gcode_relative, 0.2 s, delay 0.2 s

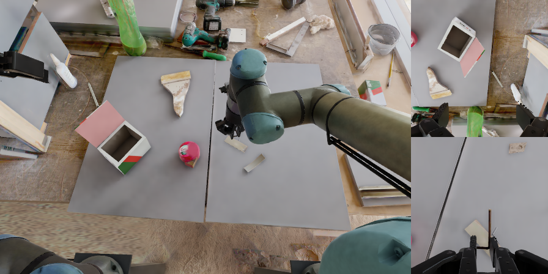R 443 -74 78, 0 0 -100, 28 -96 0, 20. L 374 363 422, 46 2 -89, 2 100 3, 88. Camera 75 1 765, 46 3 -89, 3 -100 -2

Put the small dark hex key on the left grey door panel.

T1 G91 G1 X11.1 Y50.6 Z-3.5 A0.0 B0.0 C-0.5 S0.2
